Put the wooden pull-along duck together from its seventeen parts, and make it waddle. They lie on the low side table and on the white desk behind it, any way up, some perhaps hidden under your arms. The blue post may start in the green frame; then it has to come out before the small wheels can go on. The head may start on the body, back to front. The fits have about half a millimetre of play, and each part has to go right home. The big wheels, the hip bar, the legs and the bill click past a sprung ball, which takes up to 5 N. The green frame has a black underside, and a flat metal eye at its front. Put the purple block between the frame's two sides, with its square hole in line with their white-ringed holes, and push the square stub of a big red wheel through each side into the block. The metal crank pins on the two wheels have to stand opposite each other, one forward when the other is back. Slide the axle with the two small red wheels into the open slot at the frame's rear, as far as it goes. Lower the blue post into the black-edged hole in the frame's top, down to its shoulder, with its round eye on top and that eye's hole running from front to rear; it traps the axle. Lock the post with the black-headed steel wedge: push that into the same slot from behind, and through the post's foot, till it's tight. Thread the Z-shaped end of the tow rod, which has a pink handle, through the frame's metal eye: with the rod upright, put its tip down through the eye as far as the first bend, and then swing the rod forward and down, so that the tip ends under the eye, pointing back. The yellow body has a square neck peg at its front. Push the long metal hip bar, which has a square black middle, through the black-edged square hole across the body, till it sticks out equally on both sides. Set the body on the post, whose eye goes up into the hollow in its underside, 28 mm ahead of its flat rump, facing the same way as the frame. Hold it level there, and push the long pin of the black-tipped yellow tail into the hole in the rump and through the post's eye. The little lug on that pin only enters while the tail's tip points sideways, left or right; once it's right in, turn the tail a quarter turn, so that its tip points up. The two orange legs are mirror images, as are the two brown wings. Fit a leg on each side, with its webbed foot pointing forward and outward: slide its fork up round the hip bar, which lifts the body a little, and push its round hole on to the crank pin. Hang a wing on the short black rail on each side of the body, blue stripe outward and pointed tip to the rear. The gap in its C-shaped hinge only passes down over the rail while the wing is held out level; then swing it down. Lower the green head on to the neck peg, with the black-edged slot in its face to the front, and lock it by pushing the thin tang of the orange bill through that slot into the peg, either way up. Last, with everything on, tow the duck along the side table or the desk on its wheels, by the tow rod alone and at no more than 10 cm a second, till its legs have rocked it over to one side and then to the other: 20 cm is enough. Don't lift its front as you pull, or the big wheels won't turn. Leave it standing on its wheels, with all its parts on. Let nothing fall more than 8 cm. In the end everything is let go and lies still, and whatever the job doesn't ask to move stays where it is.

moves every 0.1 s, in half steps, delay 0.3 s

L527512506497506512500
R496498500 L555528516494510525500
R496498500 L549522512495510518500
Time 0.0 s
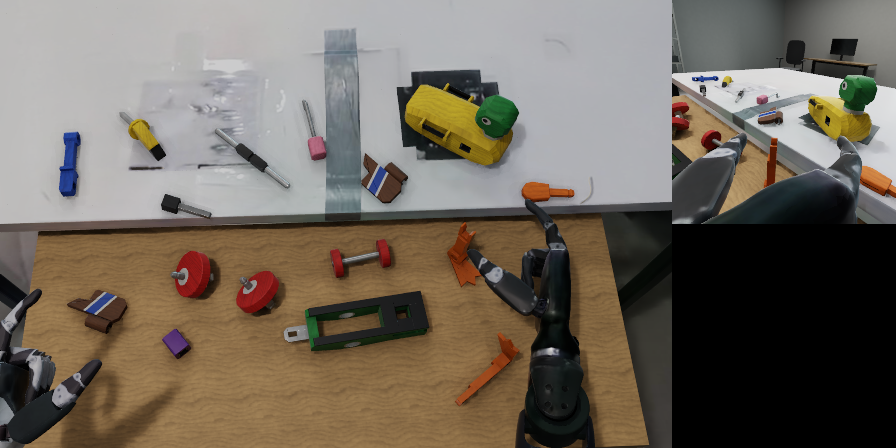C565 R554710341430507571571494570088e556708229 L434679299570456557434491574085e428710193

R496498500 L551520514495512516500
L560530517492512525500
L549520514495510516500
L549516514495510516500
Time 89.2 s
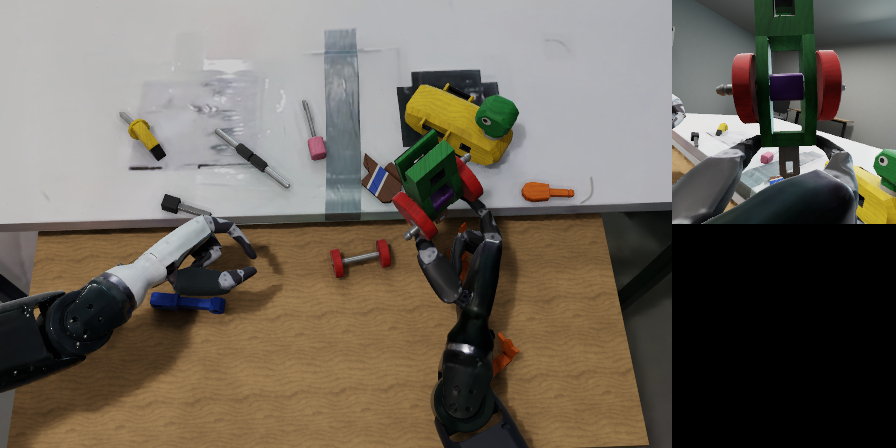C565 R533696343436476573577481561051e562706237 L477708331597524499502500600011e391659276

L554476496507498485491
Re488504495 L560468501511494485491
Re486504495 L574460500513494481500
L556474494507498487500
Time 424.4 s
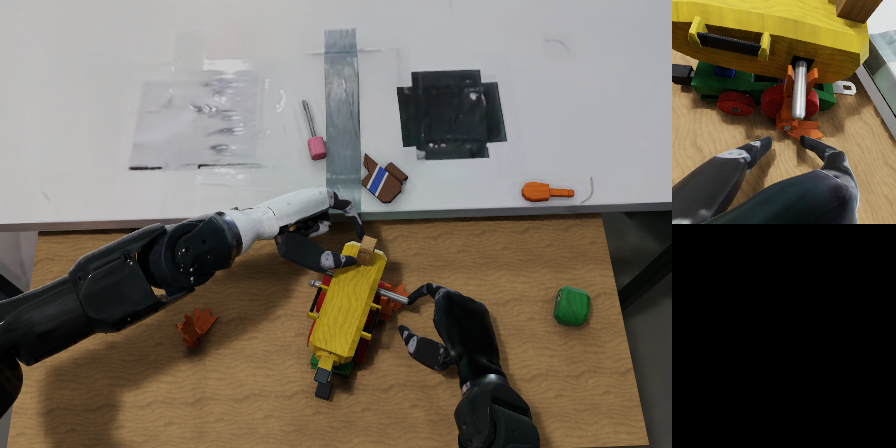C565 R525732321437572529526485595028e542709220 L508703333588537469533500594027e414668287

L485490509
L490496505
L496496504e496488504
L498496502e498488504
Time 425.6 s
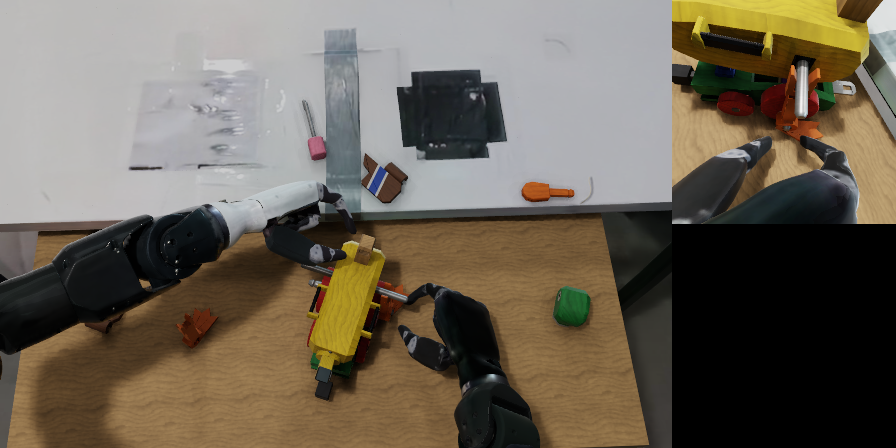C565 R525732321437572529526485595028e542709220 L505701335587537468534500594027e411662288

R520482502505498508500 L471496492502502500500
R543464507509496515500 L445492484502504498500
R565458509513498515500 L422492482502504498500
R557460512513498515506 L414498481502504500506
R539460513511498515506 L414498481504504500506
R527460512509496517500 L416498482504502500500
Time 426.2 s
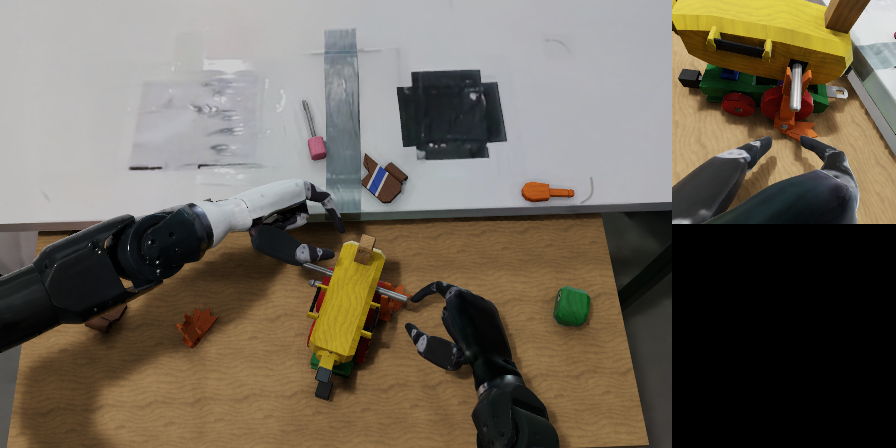C565 R529727321430565530526484595028e546710220 L499699333587536467536497593027e406661286

R517462513508496519505 L416500482504504500505
R513462515506496520500 L416504480504506500505
R507460515506496520500 L414506483506504502500
R495460516506498520500 L413512485506504504506
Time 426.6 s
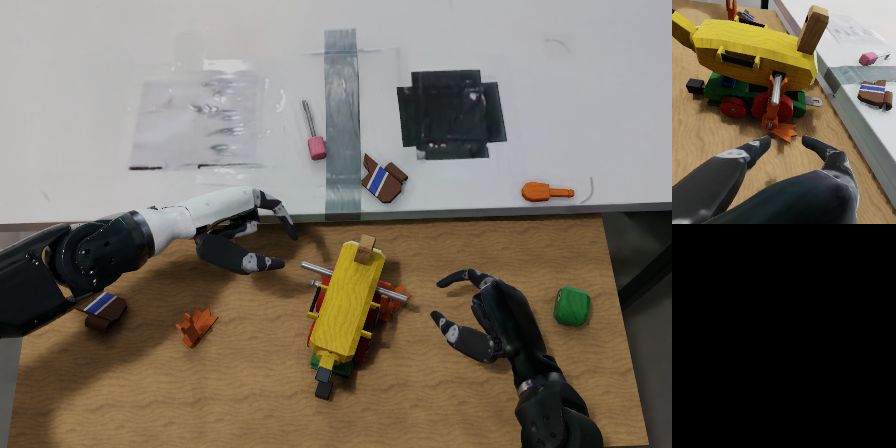C565 R536719323422553533526480594032e552710221 L485697330587535465539494592030e395658280

R485462515504498522500 L412516483506506506506
R479464516502496524500 L414518483506506506505e464510455
R465468519498496524500 L418528482507504510507e468518454
R456472521496498522500 L422538482507504510507
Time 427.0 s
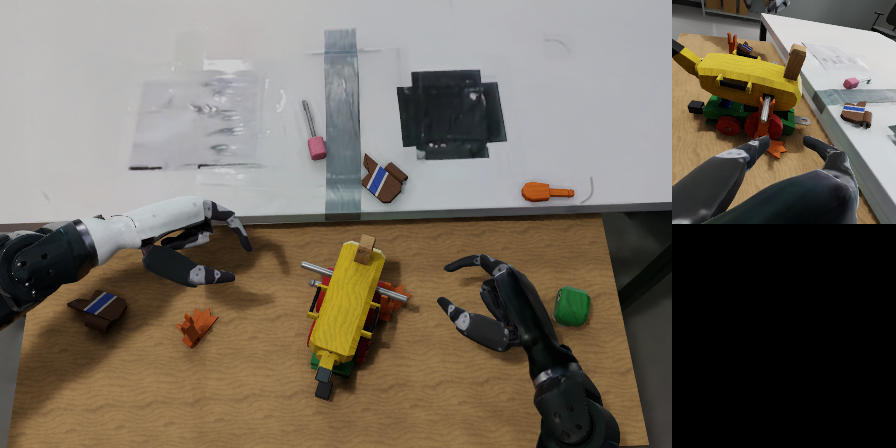C565 R536711325414540533526480594033e553709224 L471696326585537462545489589032e387656273

R447470520496498524500 L424544478507506512505
R437474521494498521500 L430552481505504516506
R430482523493498517500e463494521 L436560483506502522506e488520471
R426482524495498516500e463494519 L445560484506504522505e495546464
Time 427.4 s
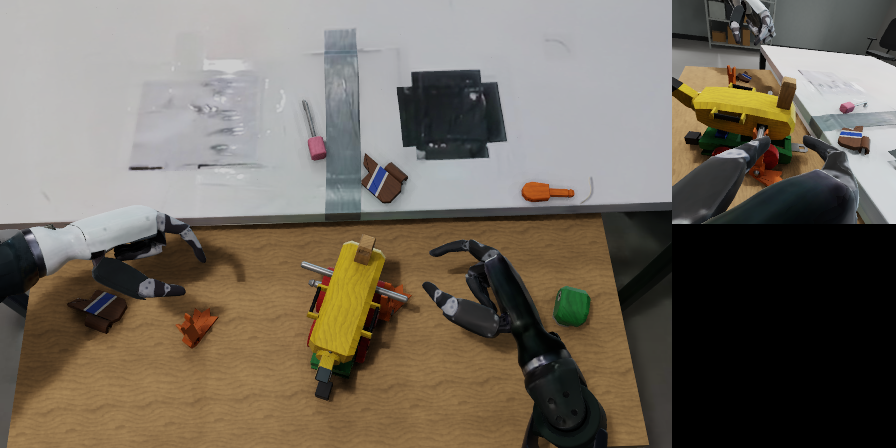C565 R531705328409527531527484595033e549709228 L457700323581544460550485585036e381657266

R451490514497498510500 L462568481502504522500
R476496506 L481576481500502522500
R494498504 L492574481498502520500
R498500504 L501544488499500510500
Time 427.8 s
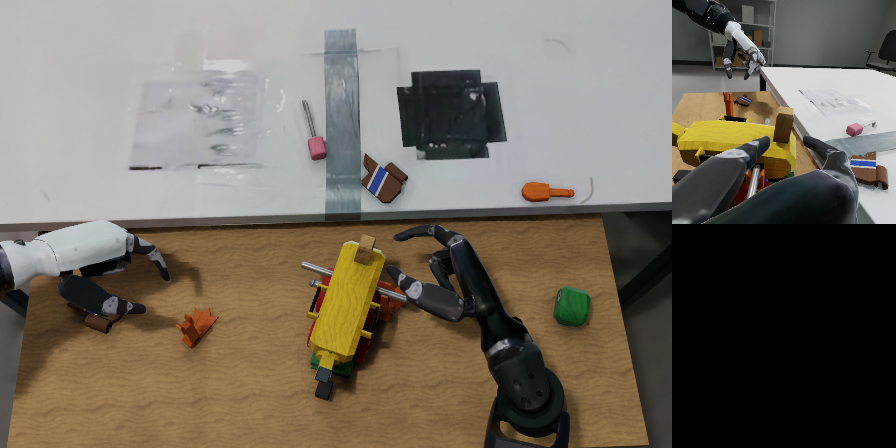C565 R519702331406518529528491596033e543708231 L444709321572558461555488583039e379660261

L513532493499500508500
L520530498499500510500
L526530498499502510500
Re514502497 L526524498498502506500e516524505
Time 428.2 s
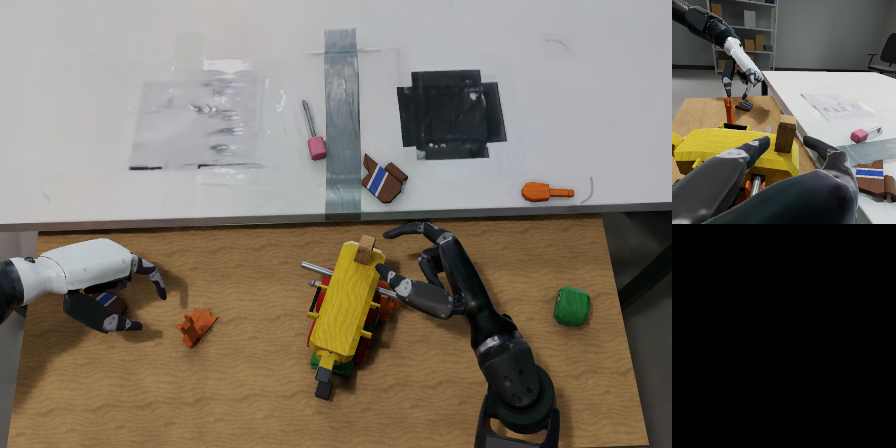C565 R517701331406517528527491596033e541708232 L442720319564566461557493582039e380664260

Re514502497 L522518500500500506500e514522503
R500504498 L518514501
L514518495498500504500
L512520495496500506500
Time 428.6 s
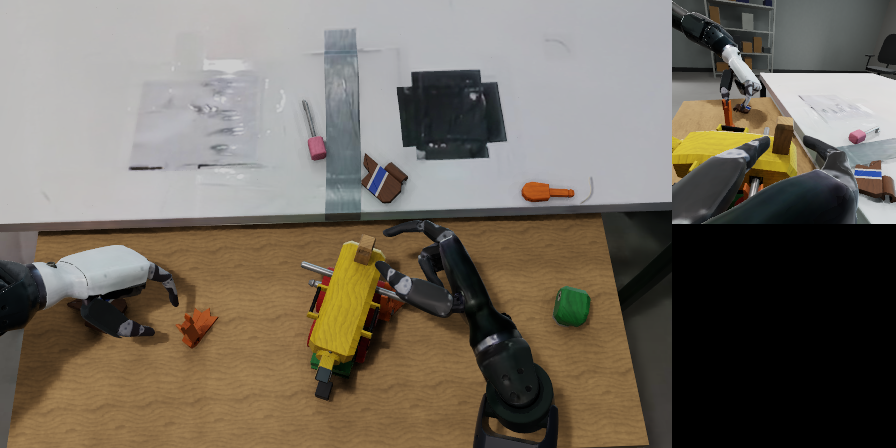C565 R517701332406516529528492596033e542708232 L446724319560569460558497582039e382666261

L514518497
L512514497498502504500
L508510497
L504506498
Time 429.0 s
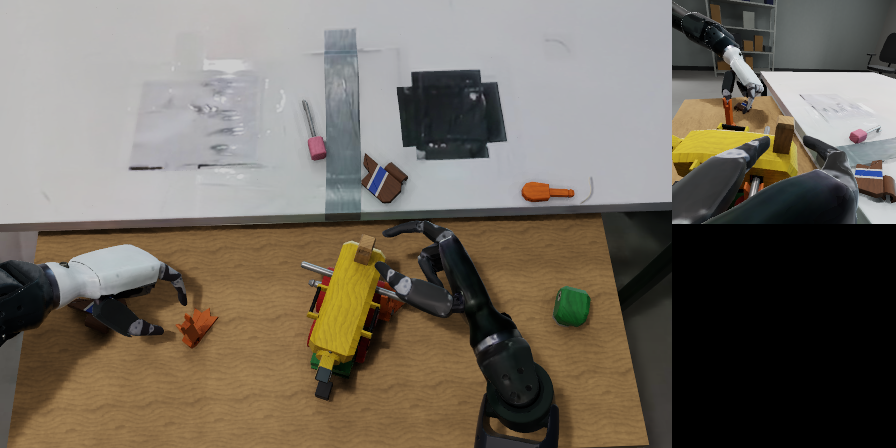C565 R517701332406517529528492596033e543708232 L448727319559571460557499582039e384668262

hold
hold
hold
hold
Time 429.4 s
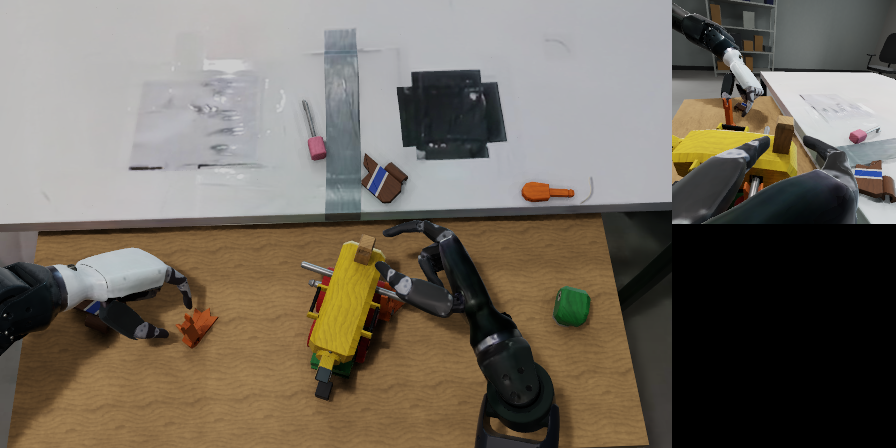C565 R517701332406517529528492596033e543708232 L449728319558571460558499582039e385669262

hold
hold
hold
hold
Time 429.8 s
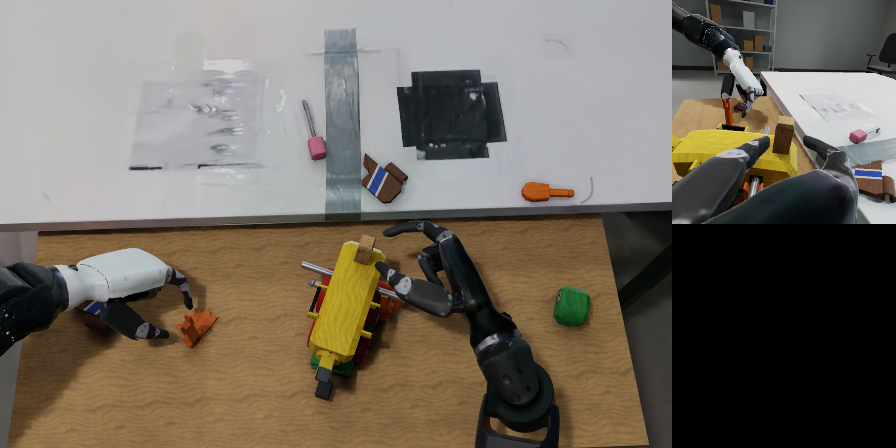C565 R517701332406516529528492596033e543708232 L449728319557571460558500582039e385669262

R486508503 L502512496
R477516508 L506522494
R473516508 L509526491
R476510504 L507520491
R482502503 L505518492
R486500503e508500501 L506516494
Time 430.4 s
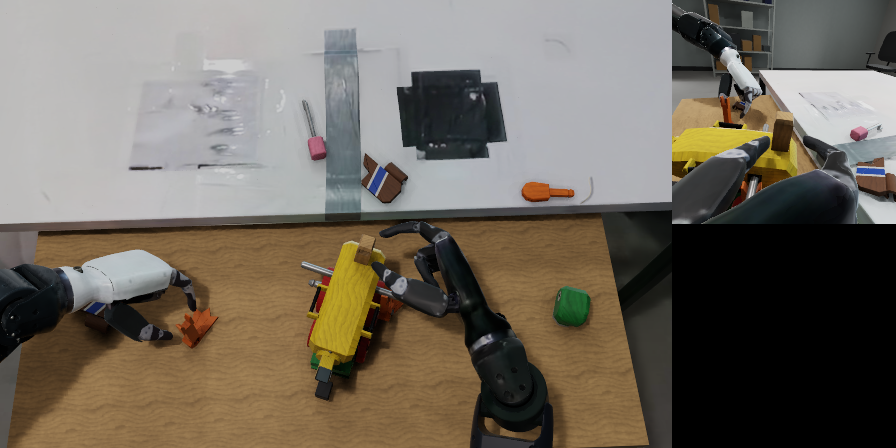C565 R516704333406517529528493596033e542708232 L450730318557572460558500581039e386670263

R486498503e512500503 L506518494
R486500501 L506516494
R494502502 L508514493
L509512491
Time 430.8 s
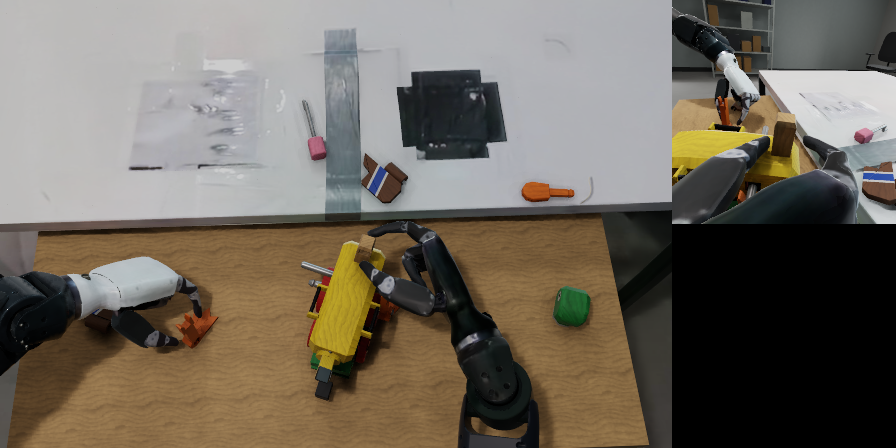C565 R512705333406516529528492596033e541708232 L452733317557572459559500581039e387672262

L508510493
R498498502502500500463 L504506496
R500498502502500500463
R500500500500500500485
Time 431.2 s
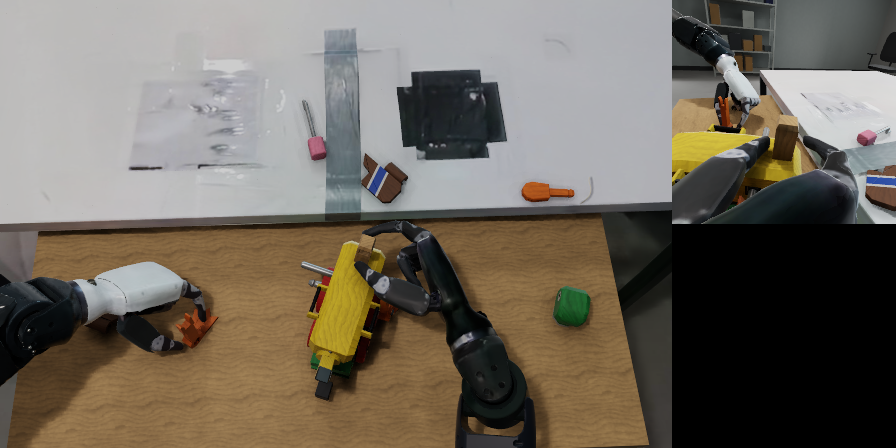C565 R511705334406516529528492596033e542708232 L453735316557572459558500581039e387673262

R500500500500500500485
R500500500500500500485
L500502498500500500460
L500502498500500500460
L500500500500500500482
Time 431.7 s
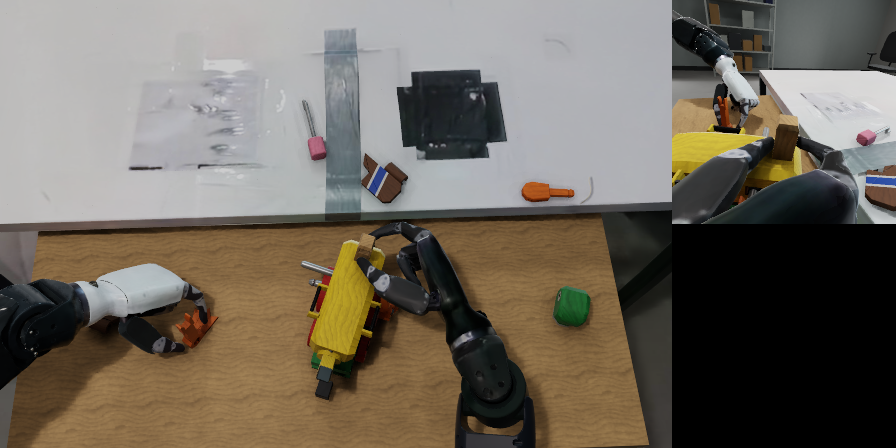C565 R511705334406516529528492596020e542708233 L453735316557572459558500581039e388673262

L500500500500500500481
L500500500500500500481
hold
hold
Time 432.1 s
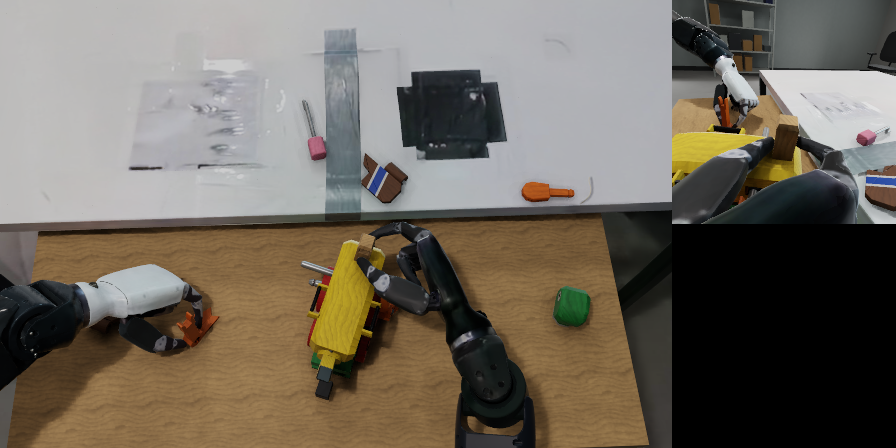C565 R511705334406516529528492596020e542708232 L453736316557572459558500581023e387673262

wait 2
R504496496509500507490 L500478504
R510494493515502515490 L501454508500498500490
R512496493517502519490 L526456524502490498490
R513496493515504517490e515504489 L546468545506482498490
R510498495511504513490e521504492 L557480542504484496490
R506502496506500506490 L569484539504486496490
L570486545504482496490
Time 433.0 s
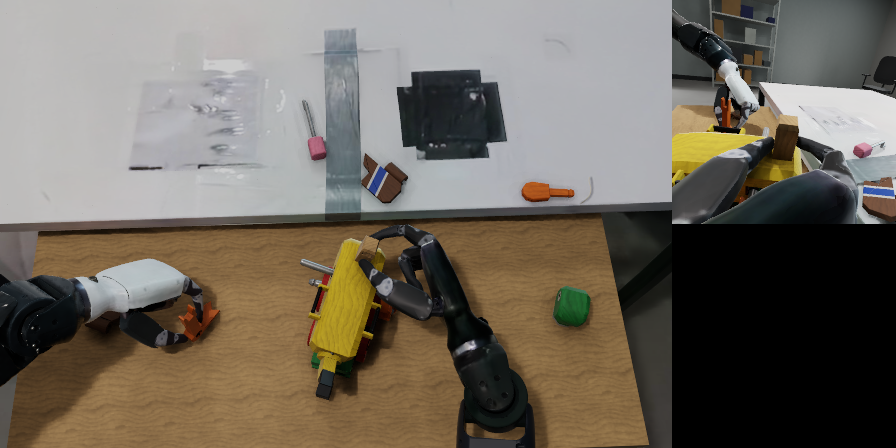C565 R512704333405504530529486595020e542708231 L455732318558572462553501585023e387672263

L569486543504484496490
L571486543504484496490
Re520500498 L566486543504484498490
Re524502498 L557486538504486498490
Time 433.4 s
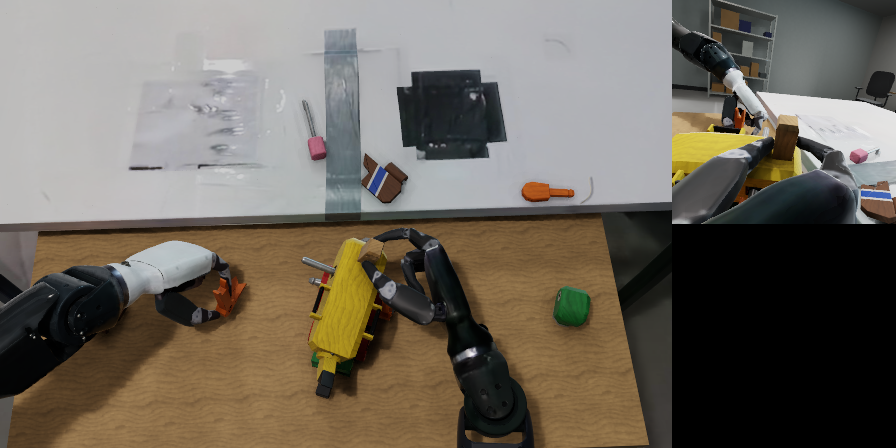C565 R513703332405499531531484594020e545708230 L465731326563572471542500591023e394676267

L548488530502490498490
L530490520e529516508
L525492514502496498490e524518502
L525494510
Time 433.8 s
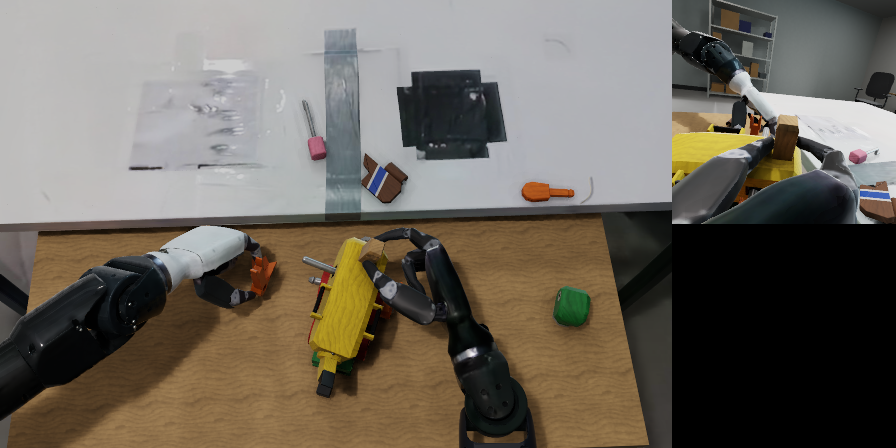C565 R513703332405498531531483594020e547708230 L476730332567571479532499595023e402680271

L524502504500496498490
Re518500499 L520502504
Re520500498 L514500503
L512498501
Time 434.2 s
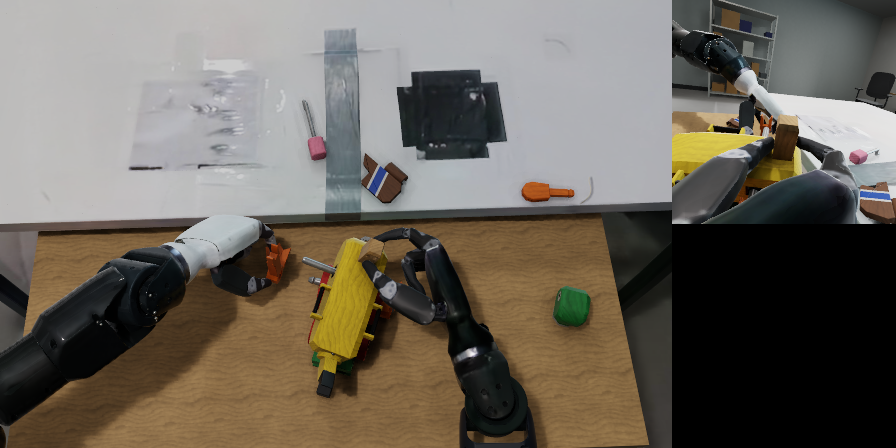C565 R513703332405499530530483594020e547708230 L481728335568571482529497596023e407682273

L512496501
L516496499e516516495
L514496499e517520493
L514496495
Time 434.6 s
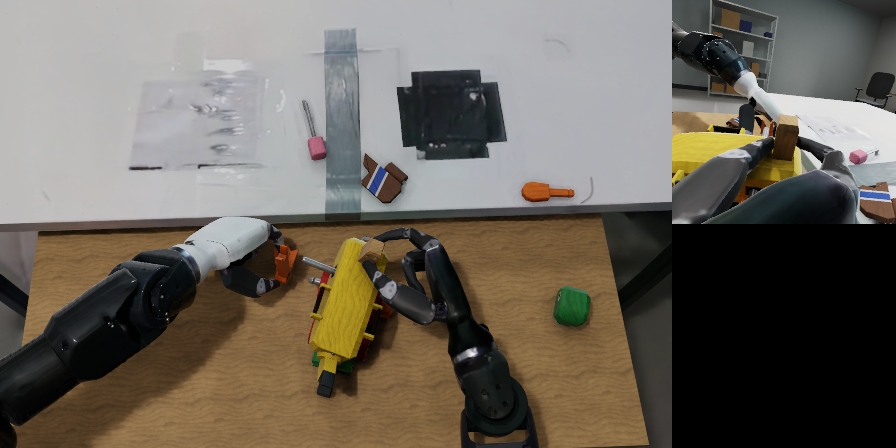C565 R513703332405498531530483594020e549708230 L483729335568571482528497596023e409683273

L506500496
hold
hold
hold
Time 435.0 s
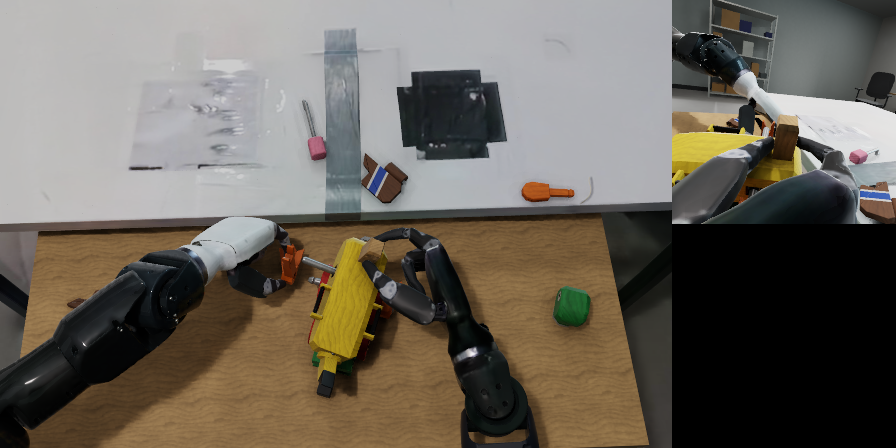C565 R513703332405498531530483594020e549708230 L485728335568571483528497596023e412686272

Le515522485
Le530544472
L508502495e543554463
L509506491e551556462
L504504494e550548466
L496504498
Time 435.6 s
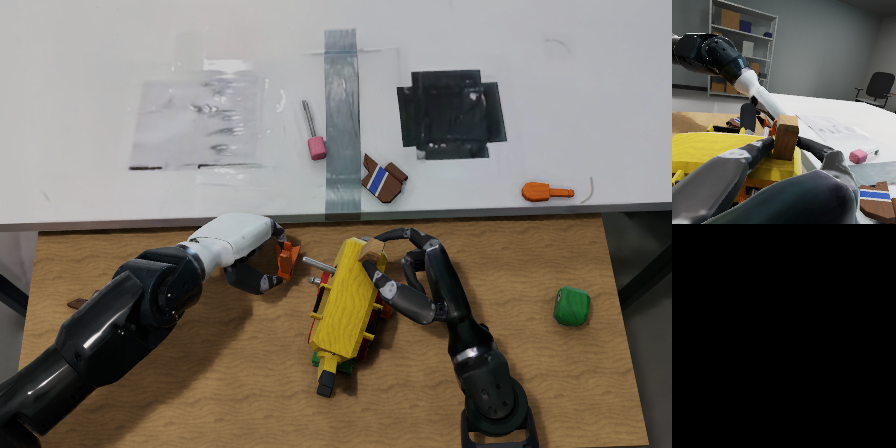C565 R513703332405498531530483594020e550708230 L484728336567572484527496596023e415690270

L490506499
L486506501
L490502501
hold
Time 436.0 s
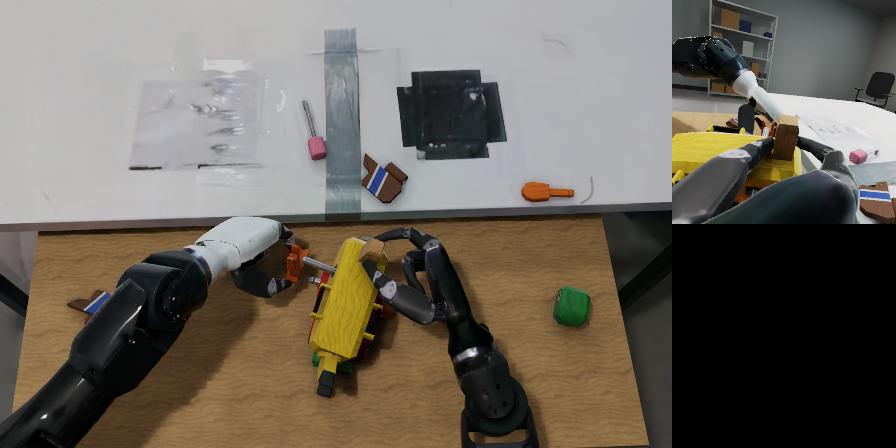C565 R513703332405498531530483594020e550708230 L486728335569570483528496596023e420696266

hold
hold
hold
hold
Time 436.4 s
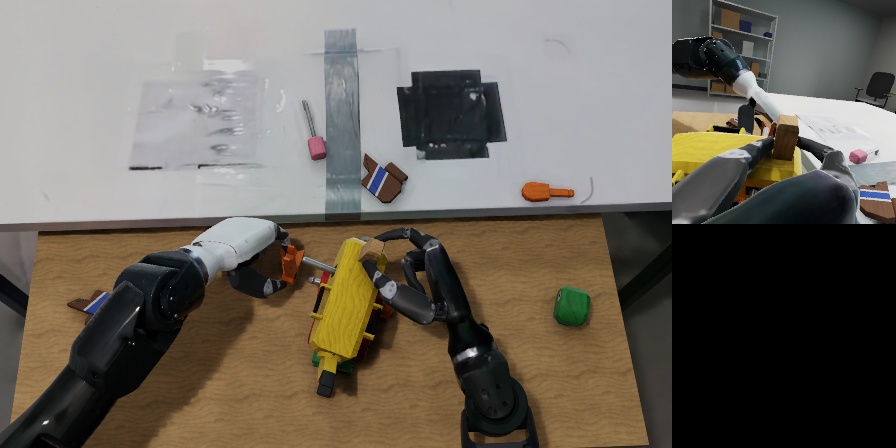C565 R513703332405498531530483594020e550708230 L485728335568571483527497596023e421697265

hold
hold
L504502500502500500490
L510504497506502498490
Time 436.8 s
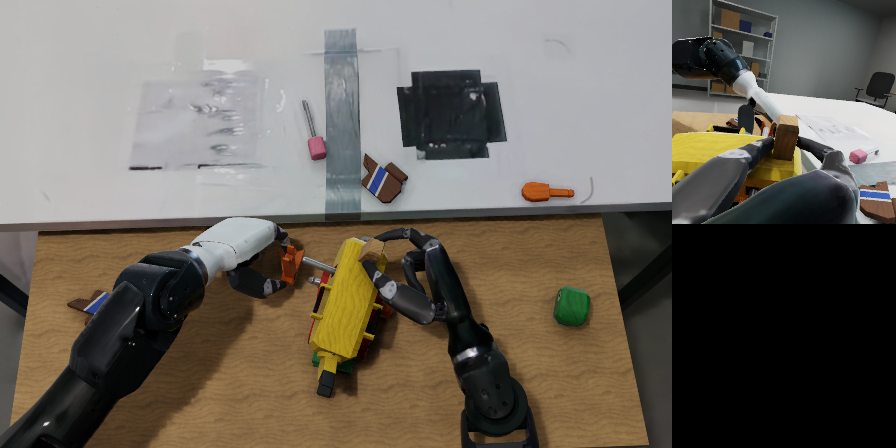C565 R513703332405498531530483594020e550708230 L485728335568571483527497596023e422697265

L514506497506502496490
L514508497506502496490e525520482
L508504499e523516484
L508504495
L504502498
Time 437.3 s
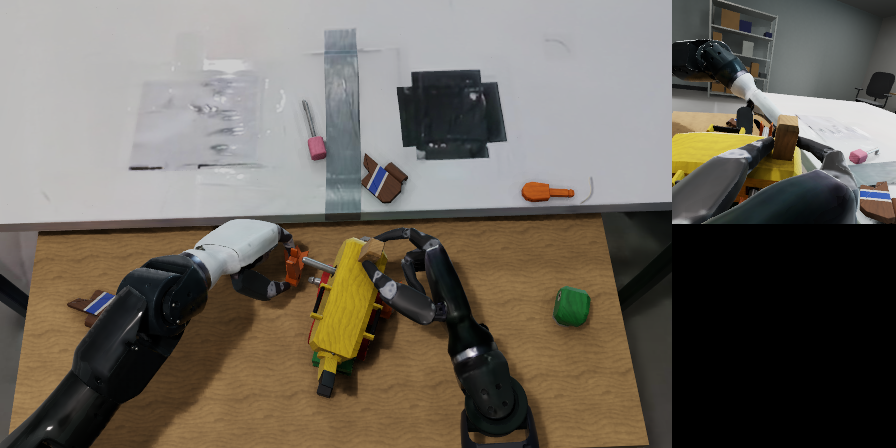C565 R513703332405498531530483594020e550708230 L486729335569571485529493596023e423698264

hold
hold
hold
L506498500
